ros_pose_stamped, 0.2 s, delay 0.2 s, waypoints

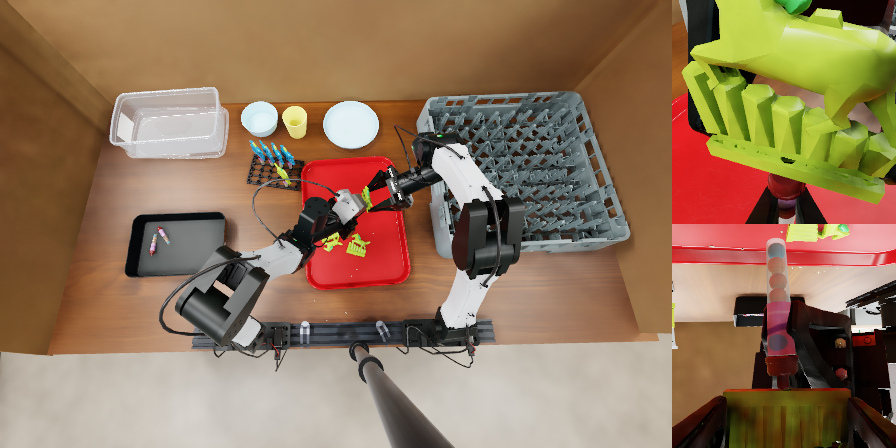R 330 -65 159, -23 85 -47, -97 -23 6, 54. L 324 -48 118, 50 -79 -35, -85 -53 0, 10. Camera 29 30 895, 31 -1 -95, -2 -100 0
right_pose: {position: {x: 0.3304, y: -0.0650, z: 0.1591}, orientation: {x: -0.664, y: 0.542, z: 0.419, w: 0.299}}
right_gripper: {position: 0.0537}
left_pose: {position: {x: 0.3239, y: -0.0482, z: 0.1182}, orientation: {x: 0.718, y: -0.400, z: 0.499, w: 0.275}}
left_gripper: {position: 0.0096}

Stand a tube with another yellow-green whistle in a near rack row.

right_pose: {position: {x: 0.3322, y: -0.0652, z: 0.1656}, orientation: {x: -0.658, y: 0.539, z: 0.425, w: 0.311}}
right_gripper: {position: 0.0397}
left_pose: {position: {x: 0.3223, y: -0.0459, z: 0.1109}, orientation: {x: 0.727, y: -0.396, z: 0.491, w: 0.273}}
left_gripper: {position: 0.0031}
